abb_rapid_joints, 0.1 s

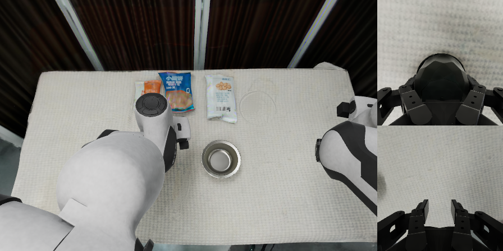R joints 12 -5 -21 -141 -3 136 -47, 463 -321 200, 0 0 -100, -8 -100 0, 36. L joints -41 23 25 -137 -23 155 34, 481 138 35, -1 0 -100, -97 -26 1, 68. Camera 216 33 883, 40 3 -92, 11 -99 1
T_ROB_R: MoveAbsJ [11.7,-5.4,-20.9,-140.9,-2.6,135.7,-47.2], vmax, fine, tool0;
T_ROB_R: g_MoveTo 36.0;
T_ROB_L: MoveAbsJ [-41.2,22.8,25.0,-136.7,-23.4,155.2,33.8], vmax, fine, tool0;
T_ROB_L: g_MoveTo 67.6;

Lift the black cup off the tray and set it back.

T_ROB_L: MoveAbsJ [-41.3,22.7,25.1,-136.7,-23.2,155.6,33.6], vmax, fine, tool0;
T_ROB_L: g_MoveTo 53.0;
